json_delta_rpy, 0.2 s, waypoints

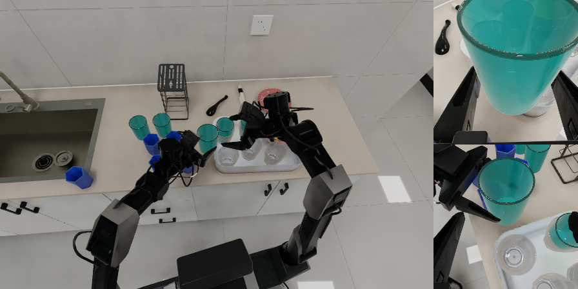R 384 -173 266, 47 75 -46, 85 -53 0, 100. L 411 -104 180, 49 -83 -25, -86 -51 0, 67. Camera -3 -3 869, 49 -16 -85, -28 -96 2

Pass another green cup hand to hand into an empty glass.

{"right": {"position": {"x": -3.6, "y": 6.5, "z": 4.2}, "rotation": {"roll": 0.0, "pitch": -0.1, "yaw": 1.6}, "grip": 0.95}, "left": {"position": {"x": -5.7, "y": -11.0, "z": 3.0}, "rotation": {"roll": -0.1, "pitch": -0.1, "yaw": -1.5}, "grip": 0.25}}
